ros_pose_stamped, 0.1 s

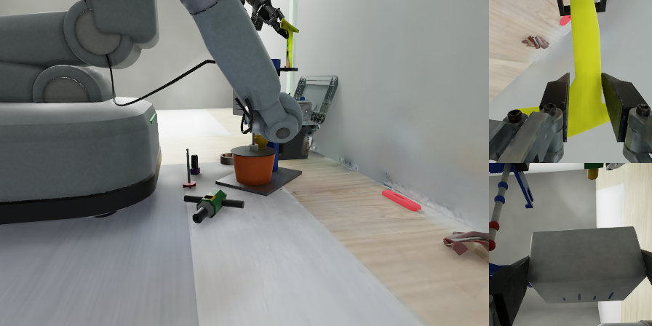R 326 -51 266, 8 100 3, 0 3 -100, 83. L 457 45 457, 44 -51 -74, 78 62 4, 25. Camera 107 -903 331, 21 94 -27, 98 -22 0
right_pose: {position: {x: 0.3256, y: -0.0514, z: 0.2657}, orientation: {x: -0.696, y: 0.026, z: -0.028, w: 0.717}}
right_gripper: {position: 0.0829}
left_pose: {position: {x: 0.4574, y: 0.0446, z: 0.4570}, orientation: {x: 0.411, y: 0.836, z: -0.140, w: 0.334}}
left_gripper: {position: 0.0247}

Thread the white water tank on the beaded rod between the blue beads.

right_pose: {position: {x: 0.3255, y: -0.0517, z: 0.2654}, orientation: {x: -0.696, y: 0.026, z: -0.028, w: 0.717}}
right_gripper: {position: 0.0424}
left_pose: {position: {x: 0.4573, y: 0.0435, z: 0.4513}, orientation: {x: 0.411, y: 0.835, z: -0.141, w: 0.336}}
left_gripper: {position: 0.0004}
